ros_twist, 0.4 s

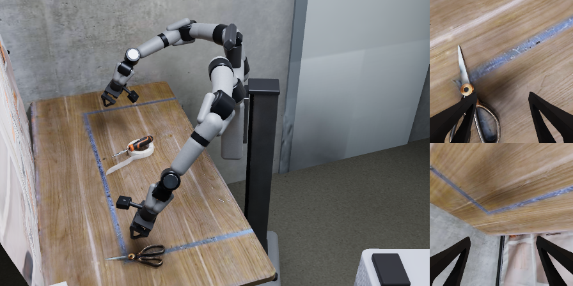R 597 -153 175, 46 -27 -84, 21 96 -20, 89. L 335 571 75, 50 -9 -86, -10 -99 5, 69. Base. Camera -13 1739 1247, 6 -82 -56, -100 -7 0

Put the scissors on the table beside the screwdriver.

right_twist: {linear: {x: 0.000, y: 0.000, z: 0.000}, angular: {x: 0.00, y: 0.00, z: 0.00}}
right_gripper: {position: 0.090}
left_twist: {linear: {x: -0.115, y: 0.122, z: 0.022}, angular: {x: 0.13, y: 0.04, z: 0.38}}
left_gripper: {position: 0.070}
cmd_vel: {linear: {x: 0.000, y: 0.000}, angular: {z: 0.004}}
